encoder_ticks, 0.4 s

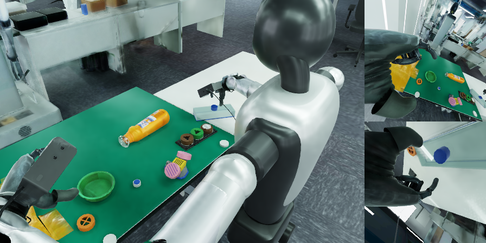R joints -44 -20 -2 -49 67 36 12, 538 -450 100, 2 -2 -100, 87 -49 3, 80, tips 37 87 126, 40 164 138, 23 110 67, 1 114 69, -21 114 67. L joints -4 72 33 -79 13 -67 -34, 296 492 455, 1 -84 -54, -100 4 -9, 96, tips 58 -62 138, 79 -167 139, 47 -101 73, 25 -111 71, 5 -114 70. Camera -179 653 886, 53 -62 -58, -76 -65 0
1551,1818,2027,1488,2810,2460,2188,80,37,87,126,40,164,138,23,110,67,1,114,69,-21,114,67,2008,2870,2422,1150,2196,1283,1657,96,58,-62,138,79,-167,139,47,-101,73,25,-111,71,5,-114,70

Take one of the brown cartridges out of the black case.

1560,1815,2045,1471,2794,2461,2193,85,37,87,126,39,163,138,23,110,67,1,114,69,-21,114,67,2008,2870,2422,1150,2196,1283,1657,96,58,-62,138,79,-168,139,47,-101,73,25,-111,71,5,-114,70
